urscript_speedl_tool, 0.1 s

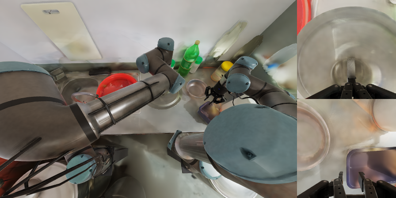R 429 644 271, -10 97 -23, 54 -14 -83, 36. L 97 603 345, 6 98 -20, 96 0 29, 1. Camera 776, 0 91 41, 100 0 0

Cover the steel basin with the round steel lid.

speedl(in_tool([0.000, 0.000, 0.000, 0.00, 0.00, 0.00]), a=5) # right
rq_move(151) # right
speedl(in_tool([0.000, 0.000, 0.000, 0.00, 0.00, 0.00]), a=5) # left
rq_move(156) # left
